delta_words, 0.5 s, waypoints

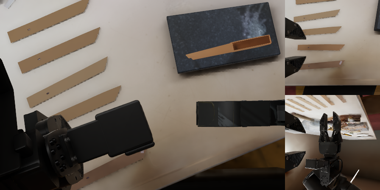R 32 530 -7, -100 0 -2, 0 -100 0, 40. L -144 648 -54, 0 100 0, 34 0 -94, 38. Camera 708, -7 100 3, 100 7 0

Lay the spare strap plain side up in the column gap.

R up 1 away 1 tipaway 0 open 1 L up 28 away 2 tipaway 0 open 1
